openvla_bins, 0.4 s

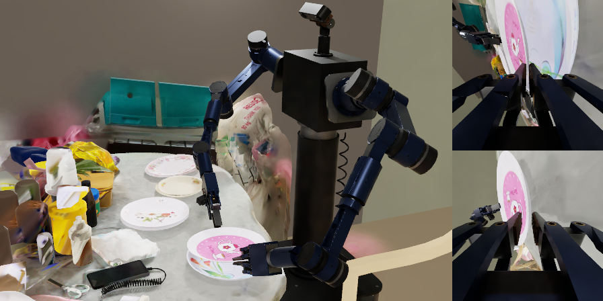R -27 235 1682, 19 74 -65, -11 67 73, 16. L 34 306 1450, -46 22 86, 11 98 -19, 4. Camera 851, 0 -94 -34

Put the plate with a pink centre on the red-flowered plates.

129 131 126 128 128 128 58 128 128 128 128 128 128 0
